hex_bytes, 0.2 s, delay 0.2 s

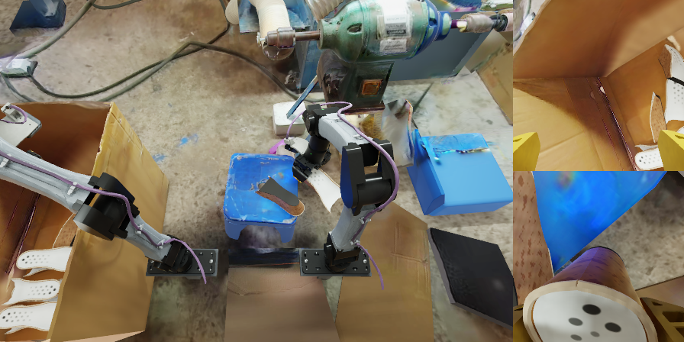R 164 857 454, -11 98 -15, 71 18 68, 59. L -559 574 370, -29 76 59, 75 56 -35, 74. Camera 1137, 0 88 47, 100 0 0

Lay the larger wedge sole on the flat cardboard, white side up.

6EB8B688481A81B8E5CCC800800800800800800318
